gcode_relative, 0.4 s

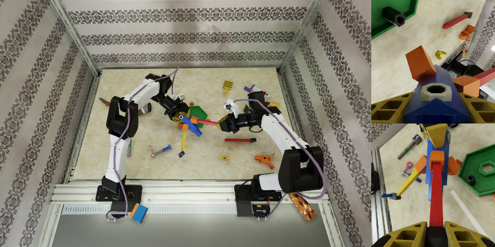R 262 -145 174, 15 82 -55, 77 -44 -45, 16. L 325 14 132, -41 -74 -54, 7 -61 79, 38. Camera -173 -11 966, 49 2 -87, 0 -100 -2

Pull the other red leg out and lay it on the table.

T1 G91 G1 X6.0 Y16.7 Z-5.4 A1.5 B-1.7 C2.3 S0.0
T2 G91 G1 X-15.5 Y-22.3 Z14.0 A-3.3 B1.5 C-1.5 S0.0
